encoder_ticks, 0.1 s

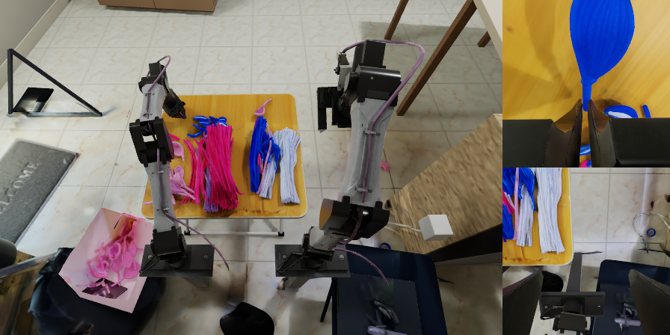R joints -11 85 112 -88 -5 -10, 273 -254 325, 49 0 -87, 1 -100 1, 87. L joints 10 154 145 -58 8 -29, 570 268 32, 40 -7 -91, 55 -78 30, 5. Camera -187 -39 914, 50 2 -87, 0 -100 -2
1928,3015,3318,1049,1991,1933,87,2162,3800,3692,1387,2142,1713,5

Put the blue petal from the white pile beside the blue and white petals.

1928,3015,3318,1049,1991,1933,87,2162,3800,3692,1387,2142,1713,19
